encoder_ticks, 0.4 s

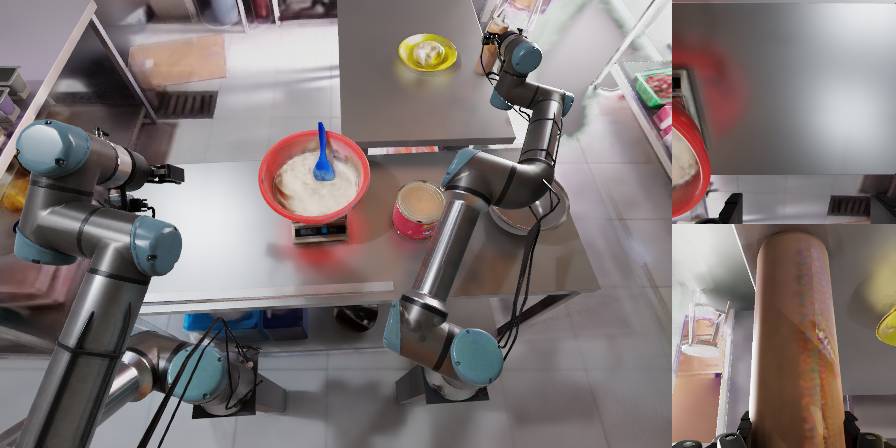R joints 61 -17 22 -161 -70 -9, 1045 -613 238, 92 -10 -39, 11 99 0, 59. L joints 72 -127 112 -102 -81 -15, 369 365 413, 46 1 -89, 0 100 2, 88. Camera -113 -4 1056, 48 -1 -88, -5 -100 -2
2744,1859,2303,213,1255,1949,59,2865,606,3327,888,1127,1872,88

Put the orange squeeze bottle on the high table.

2744,1859,2302,213,1255,1949,87,2865,606,3327,888,1127,1872,88
